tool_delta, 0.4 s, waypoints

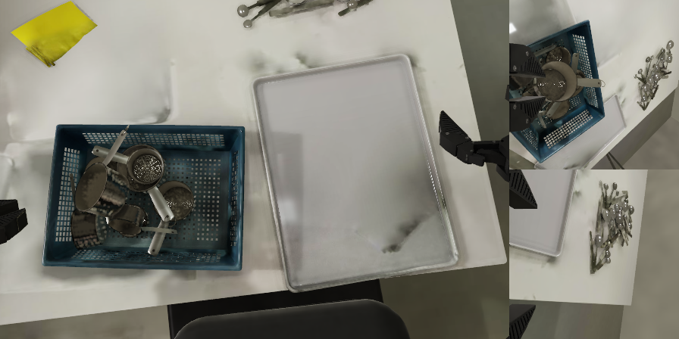R 314 716 253, -29 58 76, 93 -1 36, 108. L -382 670 67, 67 62 41, 73 -46 -50, 25. Camera 862, -4 98 19, 100 4 0

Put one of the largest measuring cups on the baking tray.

L496524522491496497501
